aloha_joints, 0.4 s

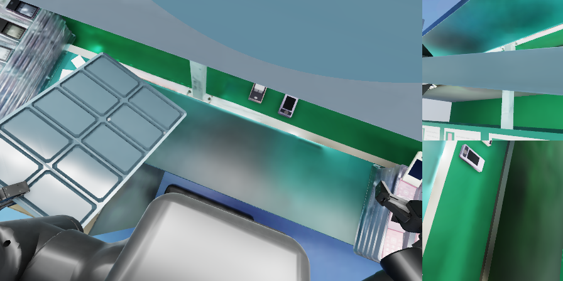R joints 13 -13 -34 -146 29 73 78, 356 -406 262, 77 21 -60, 26 -96 0, 107. L joints 90 11 80 -118 99 80 -57, 15 418 318, 76 -56 -34, 27 -20 94, 16. Camera 162 23 850, 20 8 -98, 36 -93 0
[1.569, 0.184, 1.397, -2.060, 1.729, 1.394, -1.003, 0.15, 0.230, -0.231, -0.602, -2.540, 0.511, 1.271, 1.363, 1.00]

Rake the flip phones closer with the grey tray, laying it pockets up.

[1.419, 0.223, 1.293, -1.976, 1.766, 1.346, -0.904, 0.00, 0.230, -0.231, -0.602, -2.540, 0.511, 1.271, 1.363, 1.00]
